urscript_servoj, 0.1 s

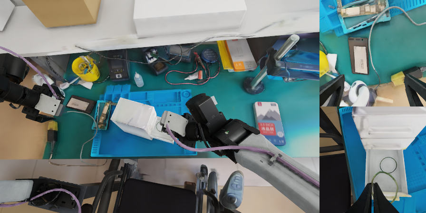R joints 45 108 76 -24 -27 -30, 273 -13 141, 3 68 -73, 99 -9 -4, 2. L joints 11 91 74 -68 9 109, 300 432 164, 13 -14 -98, -98 12 -15, 80. Camera 141 -45 698, 37 15 -92, 17 -98 -9
servoj([0.7913, 1.8800, 1.3272, -0.4152, -0.4680, -0.5158]) # right
rq_move(249) # right
servoj([0.1966, 1.5802, 1.2939, -1.1787, 0.1619, 1.8959]) # left
rq_move(27) # left

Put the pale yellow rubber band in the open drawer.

servoj([0.8281, 1.9458, 1.3855, -0.3485, -0.4175, -0.4739]) # right
rq_move(255) # right
rq_move(26) # left
